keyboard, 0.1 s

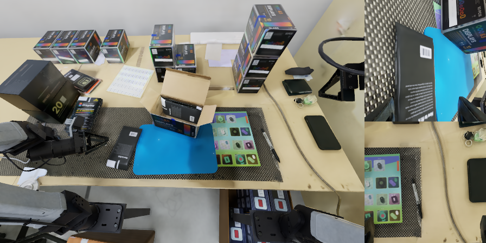R 360 260 223, 2 89 45, 100 0 -3, 98. L -312 503 218, 78 49 39, 57 -81 -13, 58. Camera 563, -3 86 51, 100 3 0

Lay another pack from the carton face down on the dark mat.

L> d3 r11 w1 i1 e1 j1
